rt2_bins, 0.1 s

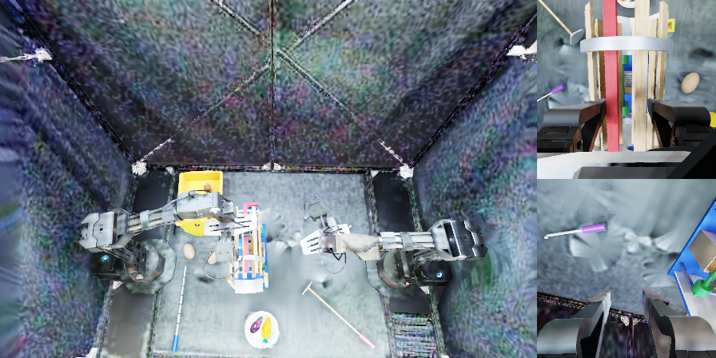R 54 -154 240, 33 11 -94, -35 94 -1, 30. L 36 89 307, -15 -20 -97, -7 98 -19, 43. Camera -225 -6 1236, 45 2 -89, 2 -100 -1

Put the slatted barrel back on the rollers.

0 128 128 128 128 128 128 136 128 128 126 128 128 128 255
